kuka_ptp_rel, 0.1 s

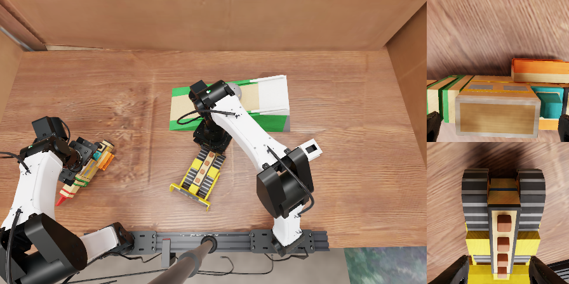R joints 33 116 102 -87 -14 60, 275 -24 129, -24 12 -96, -47 -88 1, 42. L joints 25 83 54 -49 -10 -36, 245 396 91, 12 23 -97, 89 -46 0, 87. Camera 53 -33 850, 33 0 -95, -1 -100 0

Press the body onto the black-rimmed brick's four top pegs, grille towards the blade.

L: PTP_REL {A1 0.09, A2 0.32, A3 -0.24, A4 0.57, A5 0.01, A6 0.09}
L: GRIP(87.6)
